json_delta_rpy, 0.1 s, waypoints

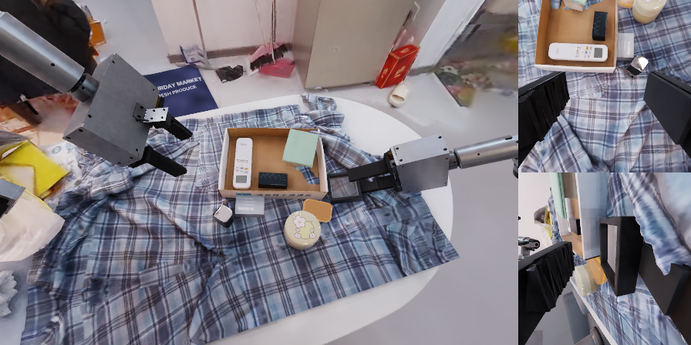R 634 -228 47, 3 85 -53, -2 -53 -85, 59. L 638 144 164, 1 -50 -87, -100 -1 0, 72. Base. Head 0 60. Camera 372 -1 537, 50 -1 -86, -1 -100 0

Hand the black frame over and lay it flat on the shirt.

{"right": {"position": {"x": -0.1, "y": -15.0, "z": 0.0}, "rotation": {"roll": 0.3, "pitch": -0.3, "yaw": -0.4}, "grip": 0.83}, "left": {"position": {"x": -0.5, "y": 0.1, "z": -0.1}, "rotation": {"roll": -0.3, "pitch": -0.1, "yaw": 0.2}}, "head": {"pan": 0.0, "tilt": -0.1}}
